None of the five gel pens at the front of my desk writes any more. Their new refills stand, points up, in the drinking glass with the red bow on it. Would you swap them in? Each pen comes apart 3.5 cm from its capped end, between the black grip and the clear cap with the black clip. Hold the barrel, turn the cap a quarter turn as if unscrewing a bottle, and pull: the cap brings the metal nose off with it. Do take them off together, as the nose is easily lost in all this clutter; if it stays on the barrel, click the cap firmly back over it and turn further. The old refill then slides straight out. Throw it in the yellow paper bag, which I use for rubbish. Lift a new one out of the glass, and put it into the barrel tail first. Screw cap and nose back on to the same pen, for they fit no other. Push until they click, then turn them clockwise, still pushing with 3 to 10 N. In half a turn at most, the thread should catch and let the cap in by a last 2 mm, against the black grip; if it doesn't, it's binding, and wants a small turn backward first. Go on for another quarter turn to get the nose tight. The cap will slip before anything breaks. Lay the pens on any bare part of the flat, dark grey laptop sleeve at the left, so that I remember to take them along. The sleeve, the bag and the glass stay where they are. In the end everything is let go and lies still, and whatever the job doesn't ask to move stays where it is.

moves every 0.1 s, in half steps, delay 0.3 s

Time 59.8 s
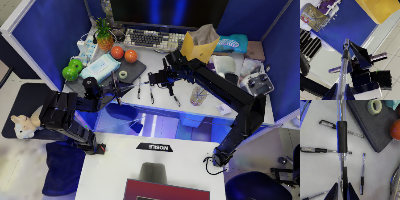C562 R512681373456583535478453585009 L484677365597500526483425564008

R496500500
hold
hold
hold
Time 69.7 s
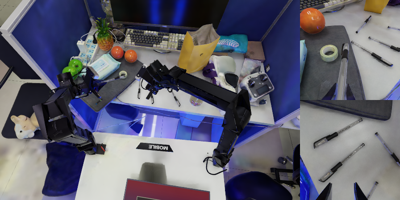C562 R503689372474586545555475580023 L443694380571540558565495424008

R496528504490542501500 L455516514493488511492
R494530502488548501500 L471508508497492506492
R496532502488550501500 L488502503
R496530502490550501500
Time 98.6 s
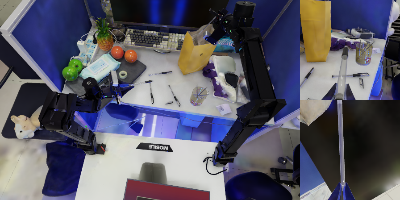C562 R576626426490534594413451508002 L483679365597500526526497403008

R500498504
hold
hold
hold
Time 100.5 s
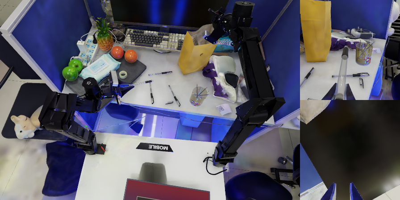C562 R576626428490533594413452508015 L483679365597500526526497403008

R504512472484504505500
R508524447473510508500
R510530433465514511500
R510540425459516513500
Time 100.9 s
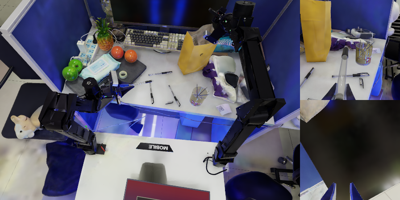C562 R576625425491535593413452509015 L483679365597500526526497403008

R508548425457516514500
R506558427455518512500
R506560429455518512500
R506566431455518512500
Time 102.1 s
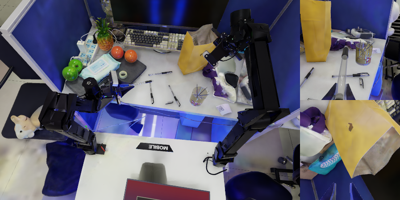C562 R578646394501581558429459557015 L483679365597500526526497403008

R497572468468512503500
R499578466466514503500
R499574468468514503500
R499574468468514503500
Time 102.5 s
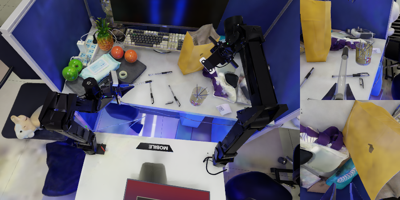C562 R578657389502590543435468569015 L483679365597500526526497403008

R497578464466514503500
R497572464466512503500
R495566466468512505500
R495558468472512504500
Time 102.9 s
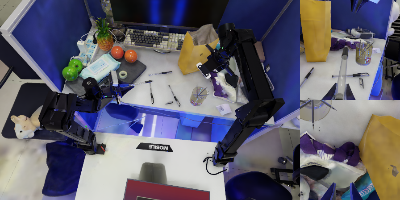C562 R577670384504596527441480578015 L483679365597500526526497403008

R496554470474510504500
R498546472478508502500
R498536476480506502500
R498532478482506501500
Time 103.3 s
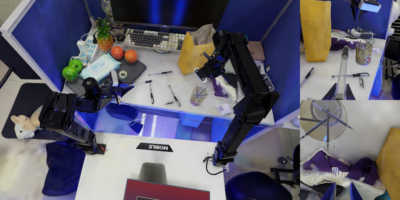C562 R577679380503599513447490584015 L483679365597500526526497403008

R498528478484504501500
R498526478484504501500
R498524480484504501500
R498526478484504503500
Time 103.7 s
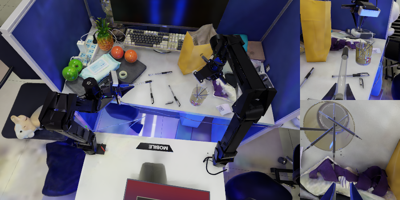C562 R577684378503600507449495586015 L483679365597500526526497403008

R498526478484504503500
R496520480488504501500
R499514484490502501500
R501508486492502501500
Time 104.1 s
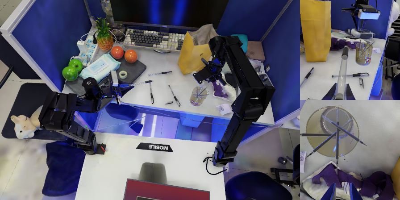C562 R576686377502600503450498587015 L483679365597500526526497403008

R501508488492502501500
R499508488492500501500
R499506486492500501500
R499506488494500500500
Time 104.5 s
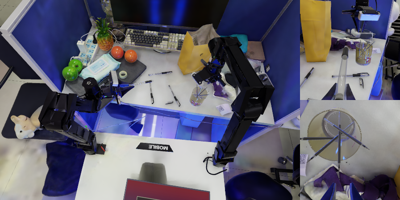C562 R576687376502600501451500587015 L483679365597500526526497403008

R499504492
R500502496
hold
hold
hold
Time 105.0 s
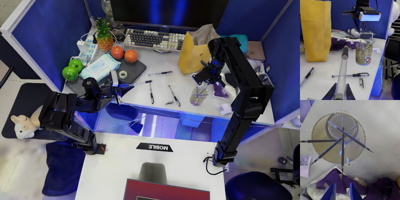C562 R576688375502600499451502587015 L483679365597500526526497403008

hold
R506520500
R512540499
R512554503
R509554507
R503540508
R501526508
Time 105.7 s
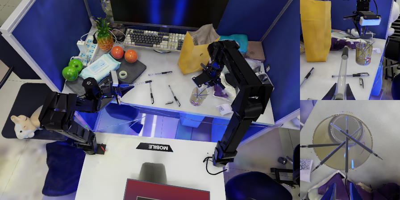C562 R577694374502600496452504587015 L483679365597500526526497403008

R500510506
R500504504
hold
hold
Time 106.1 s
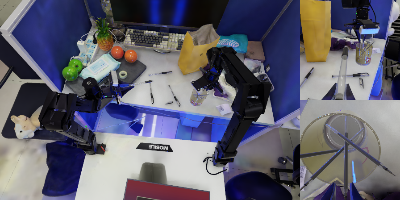C562 R578701374502600498452503587015 L483679365597500526526497403008

R500500502500500500484
R500500502500500500484
R500500502500500500495
hold
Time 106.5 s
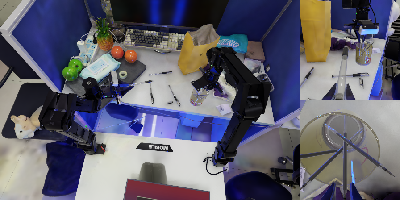C562 R578701374502600498452502587010 L483679365597500526526497403008

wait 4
R506478503
R512458505502500500499
R531436507508500499499
R543424506510500501499
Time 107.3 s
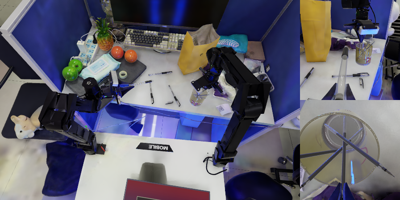C562 R578700375502600498452502587001 L483679365597500526526497403008

R544410502518500501499
R536408495522498502499
R504404482529496506499
R480402472533494507499
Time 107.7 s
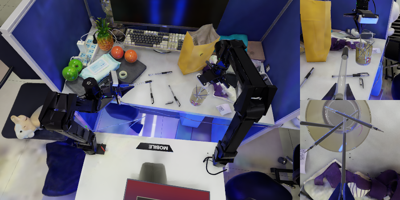C562 R585687378501600506453495588001 L483679365597500526526497403008

R450430472523490512499
R430464482513488515499
R421486487505488516499
R421484489505490516499
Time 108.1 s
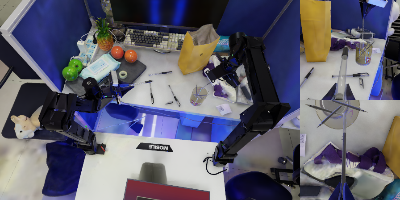C562 R583669374497597525450477584001 L483679365597500526526497403008

R421482491505490518499
R421484491505490518499
R417488493504492524499
R417490497502496528499
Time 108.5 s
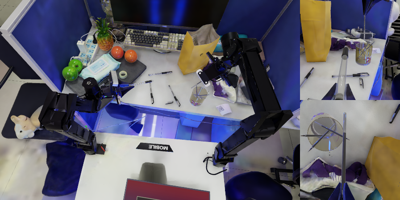C562 R570668372487596526446471579001 L483679365597500526526497403008

R430492500502498526499
R440498507499504532499
R447504512497508536499
R455508518493512541499
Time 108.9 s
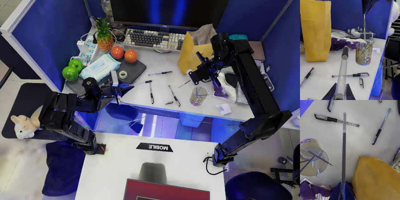C562 R554666371471592526446462575001 L483679365597500526526497403008

R466512521493516541499
R467512519491516539499
R465508517493514535499
R469502515496512528499
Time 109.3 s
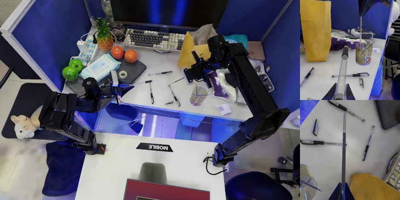C562 R546669373453585525461455580001 L483679365597500526526497403008

R475500508498508518499
R476496502499504512499
R478494500501502508499
R478494498501502508499
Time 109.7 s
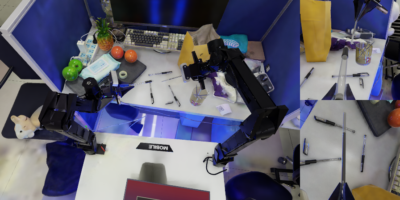C562 R542672375442578525475454585001 L483679365597500526526497403008

R480494498501502508499
R478494498501502508499
R484494499500502506499
R490492499
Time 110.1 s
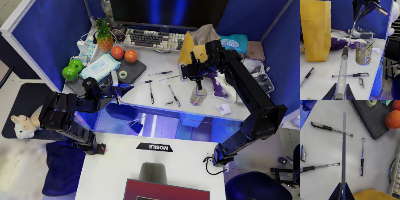C562 R539672375440576525477454586001 L483679365597500526526497403008

R494492500
R494492499
R496492500
R496492500
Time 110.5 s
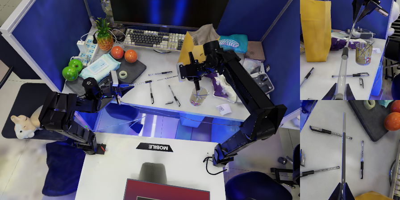C562 R537672375440576526478454586001 L483679365597500526526497403008

R496494500
R496496498
hold
hold
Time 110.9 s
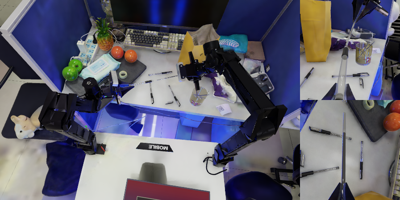C562 R537671375439575526479453586001 L483679365597500526526497403008

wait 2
R494502499
R488504499
R490504499
R492502499
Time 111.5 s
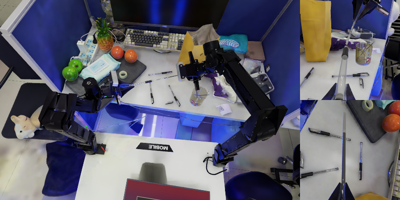C562 R536671375439575526479453586001 L483679365597500526526497403008

R490502499
R488500499
R494502500
hold
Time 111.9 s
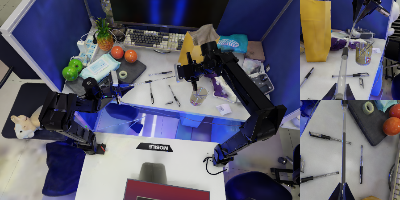C562 R534671374438574525479453586001 L483679365597500526526497403008

R502502504
R504502504
R504502504
R502502504
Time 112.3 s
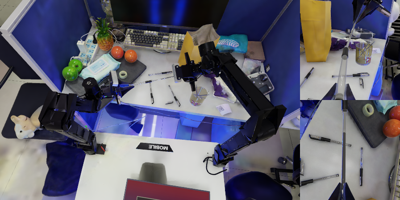C562 R532671373438574525479453586001 L483679365597500526526497403008

hold
hold
hold
hold
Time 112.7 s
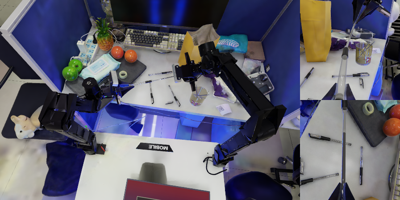C562 R532672374439575526479453586001 L483679365597500526526497403008

R498500498
R494500499
R492500497
R490500497
R494498497
R498496496
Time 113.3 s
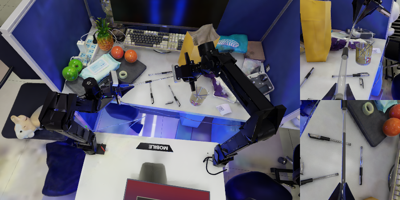C562 R532672374439575526479453586001 L483679365597500526526497403008

R500494496
R500492494
R500494494
R498498496
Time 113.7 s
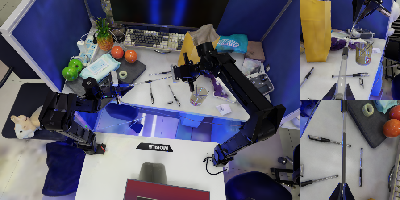C562 R531672373439575526479453586001 L483679365597500526526497403008

R498500496
hold
hold
hold
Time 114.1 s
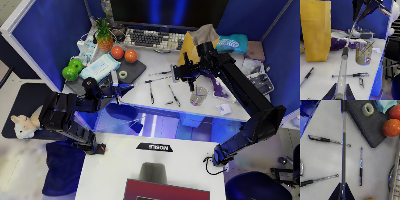C562 R531671373439575526479453586001 L483679365597500525525497403008

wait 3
R498502500498496504499
R496506502499494508499
R495512506495490516499
R493518509494486523499
R491522511494482525499
R489522513496482526499
R485522511496482526498
R485520511496482526499
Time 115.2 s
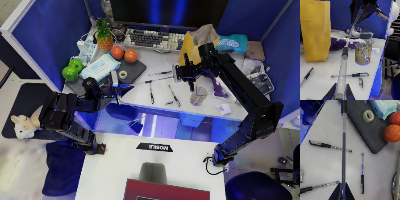C562 R530674374431570521479454586001 L484679365597500525525497403008

R481518508496486522499
R476514504498488518499
R464506497499492510498
R451502490499496506499
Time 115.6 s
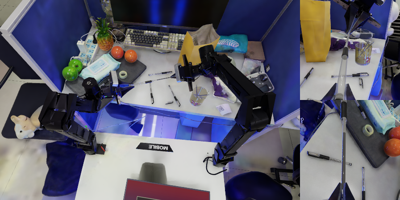C562 R528678376420558511478453586001 L483679365597500525525497403008

R438500483
R434498483
R443496489
R453498492
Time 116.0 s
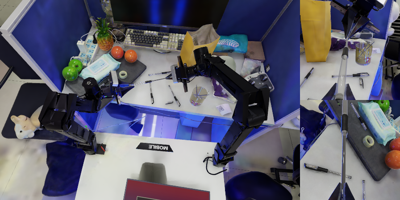C562 R520679375416553507477453585001 L483679365597500525525497403008

R472500496
R484500499
R494500502
hold
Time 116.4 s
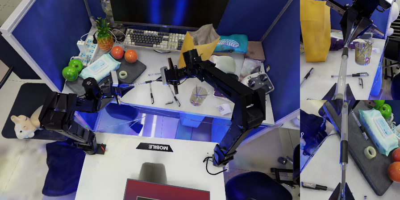C562 R509679372415553507477453585001 L484679365597500525525497403008

R502502504502502498514
R502502504502502498514
R502502504502500498510
hold
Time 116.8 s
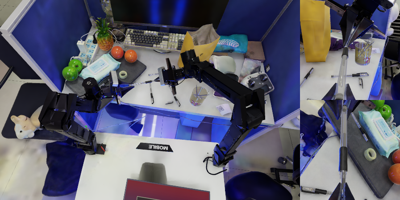C562 R508679372416553507478453585003 L484679365597500525525497403008

hold
hold
hold
R525502508
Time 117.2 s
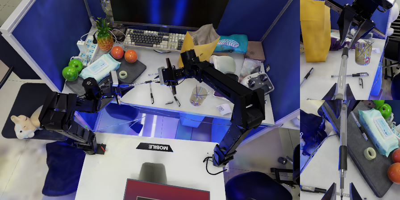C562 R508679372416554508478453585014 L484679365597500525525497403008

R549502514
R571508504493502491509
R573514488486502481509
R555514481486502481506
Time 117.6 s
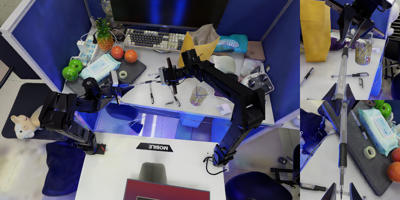C562 R512679374417554509478452585014 L484679365597500525525497403008

R546516474486504475500
R548522470483506467500
R550532468481508461500 L500500500459500489492
R548544470479508460500 L500500500416502479492
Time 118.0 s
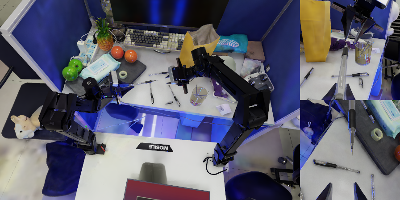C562 R523681373423563506475461589023 L484679365597500525525497403008

R538560477479508460500 L500500500389502471492
R530572479477508460500 L502498498383502470492
R519576486479508464500 L502498500397500472492
R511564491484508471500 L500498500420500479492
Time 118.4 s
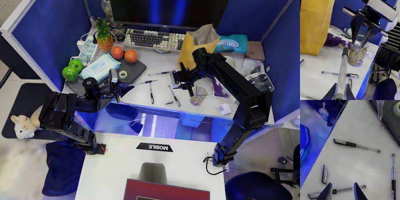C562 R532688368442581501472478593023 L484679365597500525523458412008

R506550496488506479500 L500496500438500483492
R504540498491506485500 L500496500453500486492
R502530498493504489500 L500496500465500491492
R500526498495504490500 L500496500465500491492
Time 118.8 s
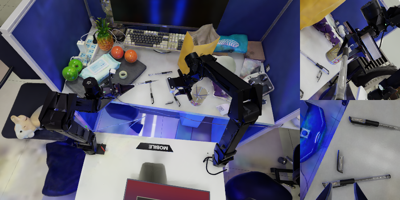C562 R535700366458591494472494596023 L484679364597500526514416448008

R502522498495504492500 L500498500463500489492
R502522498495504492500 L500498500463500489492
R502522496493502493500 L500496500467500491492
R502520496493502493500 L500498500467500491492
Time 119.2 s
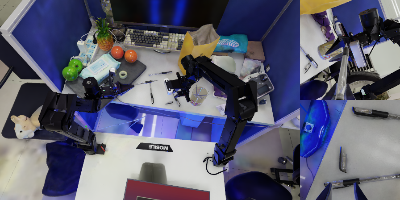C562 R535704366464593492474498596023 L484679364597500526509406467008

R502520496495502492500 L500498500467500491492
R502514496496502494500 L500498500473500492492
R500510496 L500498500445500485492
R502506496 L500498500412500475492
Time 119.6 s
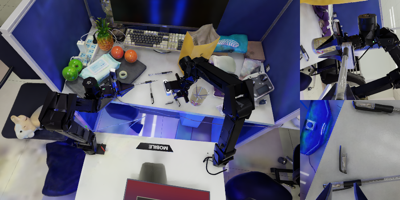C562 R535708366467594491475501597023 L484678364597500526503401488008

R502504496 L500498500389500471492
R502504496 L500498500385500469492
R502504496 L500498502424500480492
R502502496 L500496502465500491492
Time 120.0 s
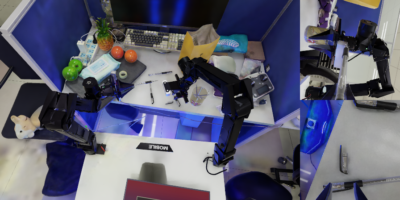C562 R535709366468594490475502597023 L484678364597500526491407536008

R502502496 L500496502492500497492
R502502496
hold
hold
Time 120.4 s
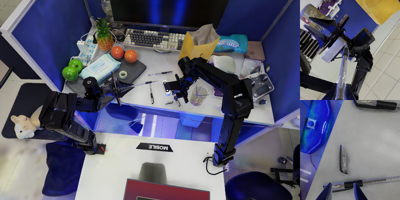C562 R535709366469594490476502597023 L484678365597501526483425564008

hold
hold
hold
hold
hold
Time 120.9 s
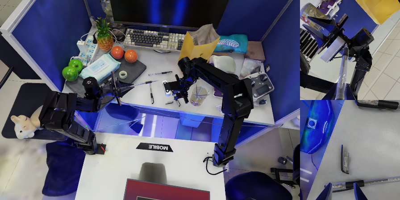C562 R535709365469594490476503597023 L484677365597500526483425564008

R492520501
R484540499500502500500
R478560500
R474564502
R480548506
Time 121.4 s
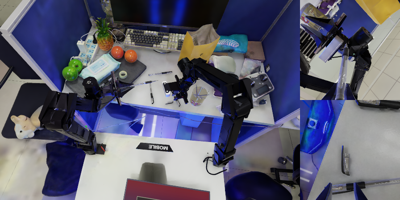C562 R534713364469594488476504597023 L484677365597500526483425564008

R484532505
R493512507
R494506504
R498500504502502500476
